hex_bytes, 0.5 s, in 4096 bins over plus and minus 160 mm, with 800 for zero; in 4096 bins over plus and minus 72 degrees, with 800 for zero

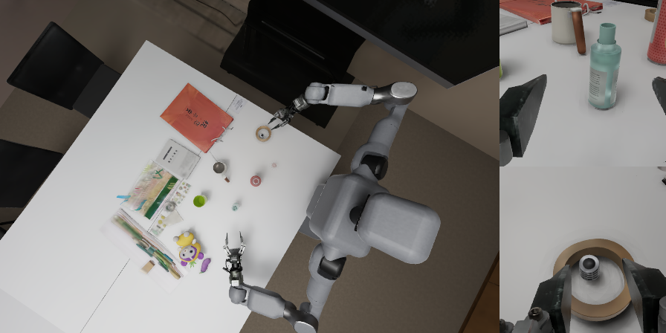R 127 1095 322, -66 65 -37, -51 -3 86, 38. L -92 1093 -301, -10 17 98, 99 0 10, 73. Camera 1218, 0 100 7, 100 0 0

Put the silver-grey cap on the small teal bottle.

75B8029BE90A7B072B9527A18319D47487C181C2E7
